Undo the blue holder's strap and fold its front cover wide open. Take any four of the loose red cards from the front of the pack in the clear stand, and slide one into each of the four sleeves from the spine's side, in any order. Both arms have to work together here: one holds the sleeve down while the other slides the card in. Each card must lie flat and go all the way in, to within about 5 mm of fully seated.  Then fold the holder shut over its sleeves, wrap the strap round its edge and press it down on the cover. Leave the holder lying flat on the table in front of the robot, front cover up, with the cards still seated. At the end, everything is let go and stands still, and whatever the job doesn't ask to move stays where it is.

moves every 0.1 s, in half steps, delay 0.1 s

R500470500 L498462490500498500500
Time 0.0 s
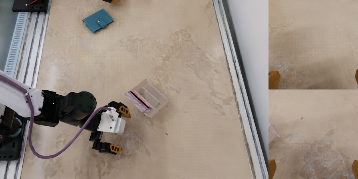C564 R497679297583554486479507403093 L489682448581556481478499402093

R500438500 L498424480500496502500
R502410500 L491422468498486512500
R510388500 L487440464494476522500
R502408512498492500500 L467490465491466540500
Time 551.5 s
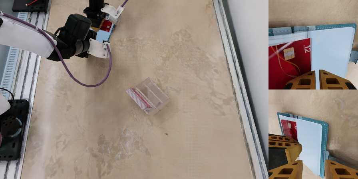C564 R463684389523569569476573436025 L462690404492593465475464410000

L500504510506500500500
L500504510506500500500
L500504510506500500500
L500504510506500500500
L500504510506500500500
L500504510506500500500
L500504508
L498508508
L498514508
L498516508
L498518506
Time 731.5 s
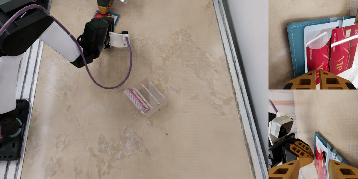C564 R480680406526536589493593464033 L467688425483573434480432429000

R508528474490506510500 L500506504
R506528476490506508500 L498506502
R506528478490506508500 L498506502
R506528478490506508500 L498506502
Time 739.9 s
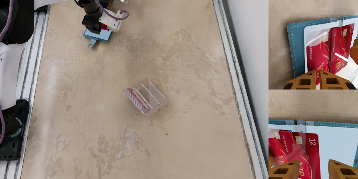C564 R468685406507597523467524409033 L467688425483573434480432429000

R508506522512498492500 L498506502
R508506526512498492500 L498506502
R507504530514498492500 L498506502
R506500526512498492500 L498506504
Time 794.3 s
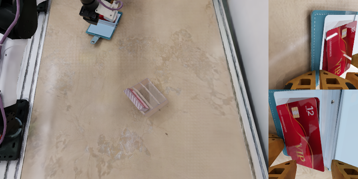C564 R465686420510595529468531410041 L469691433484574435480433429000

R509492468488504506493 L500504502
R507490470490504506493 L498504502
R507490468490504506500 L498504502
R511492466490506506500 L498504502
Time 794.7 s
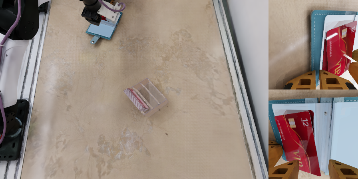C564 R467686419511595528466530411034 L469691433484574435480433429000

R505492470490504506500 L498504502
R499492472490502506494 L498504502
R492494476488502506494 L500504502
R492494476488500506500 L498504502
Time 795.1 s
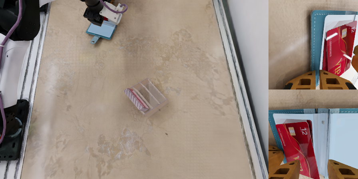C564 R469686417511595528464530411030 L469691433484574435480433429000

R492494478490500506500 L500504502
R492494478490500506500 L498504502
R492494478490500506500 L498504502
R492494478490500506500 L498504502
R492494478490500506500 L498504502
R492494478490500506500 L500504502
R492494478490500506500 L498504502
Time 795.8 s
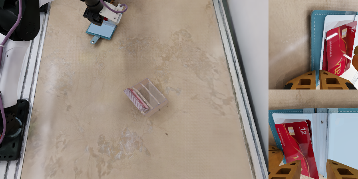C564 R469686417511596527464529411029 L469691433484574435480433429000

R494494480490500504500 L500504502
R494498482492500504500 L500504502
R496500486494500504500 L498504502
R496502488494500502500 L498504502
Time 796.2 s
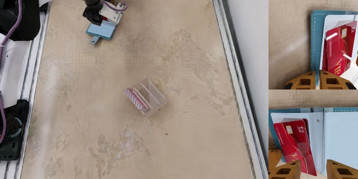C564 R468685416510596525464527411029 L469691433484574435480433429000

R496502490 L500504502
R496502492 L498504502
R498502492 L498504502
R496502492 L500504502
R496502492 L498504502
R496502492 L498504502
R496502492 L500504502
R496502492 L500504502
R498500492 L498504502
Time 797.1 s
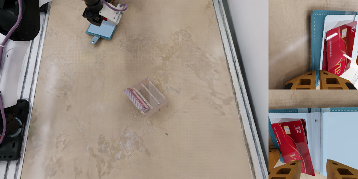C564 R468685415509597524464526411029 L469691433484574435480433429000

R498500494 L498504502
L498504502
L498504502
L498504502
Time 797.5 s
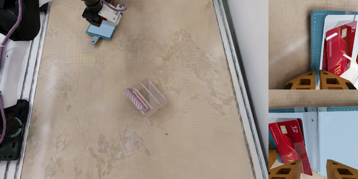C564 R468685415508597523463525410029 L469691433484574435480433429000

R504500502502500498493 L498504502
R506502506502500498493 L498504502
R508502508504500496491 L498504502
R510504510506500496494 L500504502
R512506512506500496493 L500504502
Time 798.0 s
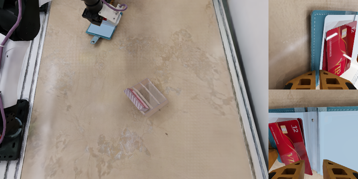C564 R468685415509597523463525410019 L469691433484574435480433429000

R512506510506500496495 L498504502
R510506510506500496500 L500504502
R510506508506502496500 L500504502
R508508506 L500504502
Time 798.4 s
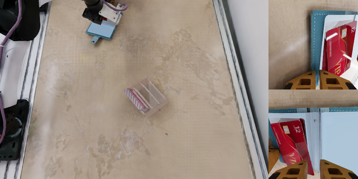C564 R468685415509597525464526411013 L469691433484574435480433429000

R508508504 L498504502
R506510502 L500504502
R504512500 L498504502
R504512500 L500504502
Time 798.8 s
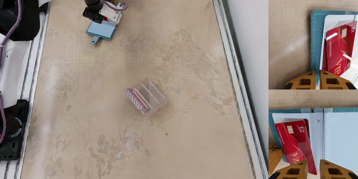C564 R469684416510596526464528411013 L469691433484574435480433429000

R504512500 L498504502
R504514500 L498504502
R504514500 L498504502
R504514500 L500504502
R504514500 L500504502
R504514500 L498504502
R504512500 L498504502
R504508500 L498504502
R504504500 L498504502
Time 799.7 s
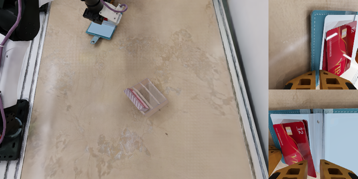C564 R469685416510596526464528411013 L469691433484574435480433429000

L498504502
L498504502
R500504498 L498504502
R498504498 L500504502
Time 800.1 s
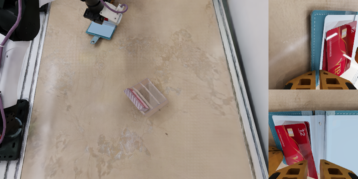C564 R469685416511596527464529411013 L469691433484574435480433429000

R498504498 L498504502
R498504498 L498504502
R498502498 L500504502
R498504498 L498504502
R500504498 L498504502
L498504502
L498504502
R500506496 L498504502
R498508496496500502500 L498504502
R498510496 L498504502
R500510496 L498504502
R496516492494500504500 L498504502
R496520490492500504500 L498504502
R494524486490500504500 L498504502
R492530484490500506500 L500504502
R490534482488500506500 L500504502
R490538478486500508500 L498504502
R490538478486500508500 L500504502
R490538480488500508500 L498504502
R490536480488500506500 L500504502
R488538480486500508500 L498504502
R490536482488500506500 L498504502
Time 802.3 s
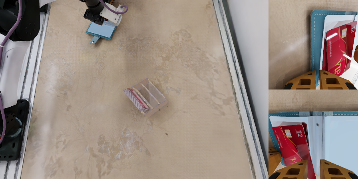C564 R469686416510596526463528411013 L469691433484574435480433429000

R490534484488500506500 L498504502
R490534484488500506500 L500504502
R490534484488500506500 L498504502
R490534484488500506500 L500504502
R490532484488500506500 L498504502
R490532486488500506500 L498504502
R492530488490500506500 L498504502
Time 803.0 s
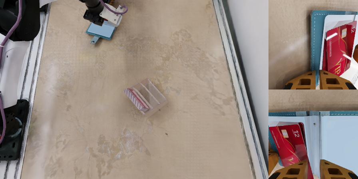C564 R469687415510596525463527411013 L469691433484574435480433429000

R494528490492500504500 L498504502
R496524492492500504500 L498504502
R496524492494500504500 L498504502
R496524492494500504500 L498504502
R496524494494500504500 L500504502
R496524494494500504500 L498504502
R496524494494500504500 L498504502
R496524494494500504500 L500504502
R496524494494500504500 L500504502
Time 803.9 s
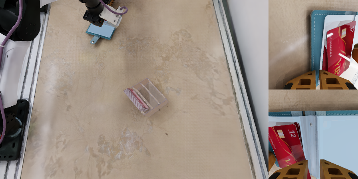C564 R469687415509597524463526411013 L469691433484574435480433429000

R496520494494500502500 L498504502
R496518494494500502500 L498504502
R498518494 L498504502
R498518494 L500504502
R496518494 L498504502
R496500498502496500500 L498504502
R494482502508492498500 L498504502
R494470504512490496500 L498504502
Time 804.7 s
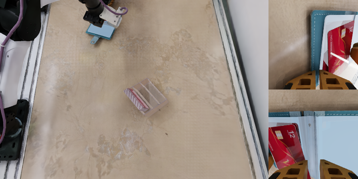C564 R468688414509597524463525411013 L469691433484574435480433429000

R494456504516488494500 L500504502
R492448504522486492500 L500504502
R490436510532486491500 L498504502
R488428516544484487500 L500504502
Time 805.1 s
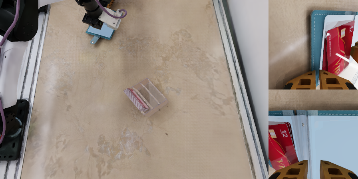C564 R467689412509596525465527410012 L469691433484574435480433429000

R488426524552482485500 L500504502
R493422534558482481505 L498504502
R495418542564480479505 L498504502
R497416546566480477500 L498504502
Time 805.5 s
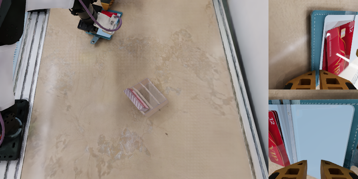C564 R463688408510592537469538413015 L469691433484574435480433429000

R497414546566480475500 L500504502
R499420548566484477500 L498504502
R503426548566490477500 L498504502
R503434546562490479500 L498504502
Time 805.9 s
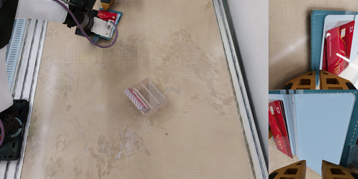C564 R461687408513583555474556421017 L469691433484574435480433429000

R503440542556492483500 L498504502
R501446536550492485500 L498504502
R499448530540494489500 L498504502
R496456524540494489500 L498504502
